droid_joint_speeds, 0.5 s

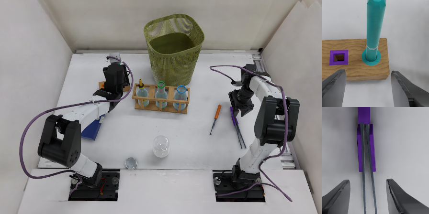R joints -7 103 74 -57 -1 -13, 301 -345 62, 5 0 -100, 12 -99 0, 34. L joints -19 88 55 10 -26 -14, 443 221 169, 92 14 -37, 18 -98 5, 39. Camera -167 14 940, 50 1 -87, 0 -100 -1

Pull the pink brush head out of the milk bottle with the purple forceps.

[0.03, 0.25, 0.22, -0.27, 0.06, 0.03, 0.63, 0.06, -0.14, 0.10, -0.82, -0.17, -0.74, 0.56]
